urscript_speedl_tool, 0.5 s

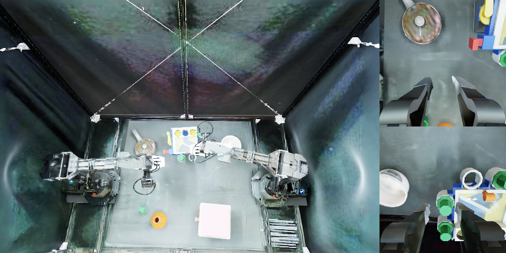R 67 1051 340, -2 96 27, -100 0 -6, 37. L -200 1040 287, -3 96 27, 100 1 6, 29. Camera 1241, -1 91 41, 100 1 0

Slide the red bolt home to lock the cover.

speedl(in_tool([0.003, -0.023, 0.002, 0.00, 0.01, 0.00]), a=5) # right
rq_move(92) # right
speedl(in_tool([0.058, 0.091, 0.060, 0.00, 0.00, 0.00]), a=5) # left
rq_move(128) # left
